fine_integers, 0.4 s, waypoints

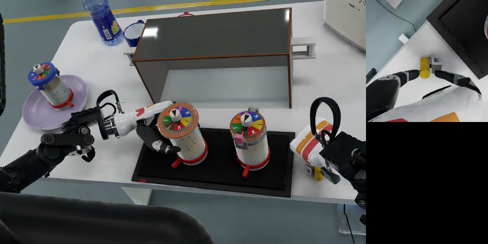R 359 -234 38, 12 -12 -99, 69 72 0, 23, tips -8 109 204, -9 156 207, -16 119 145, -37 124 145, -55 128 144. L 389 37 86, -50 -83 -23, 85 -52 1, 65, tips -16 103 185, -14 193 188, 1 134 131, 21 141 129, 39 150 128. Camera -16 -215 715, 54 32 -77, 21 -95 -25
35902,-23394,3786,11132,27656,-913,2302,-773,10931,20366,-886,15620,20748,-1610,11910,14473,-3658,12364,14501,-5501,12828,14433,38933,3718,8570,18141,10138,-14249,6495,-1642,10314,18540,-1359,19336,18814,117,13413,13106,2066,14087,12924,3856,14994,12832

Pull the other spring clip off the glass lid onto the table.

35656,-22731,6474,11116,27653,-906,3098,-774,10978,20357,-885,15572,20728,-1609,11912,14468,-3658,12364,14501,-5501,12828,14433,38881,3761,8258,18164,10212,-14262,1910,-1613,10293,18538,-1350,19284,18812,117,13413,13106,2066,14087,12923,3855,14993,12829
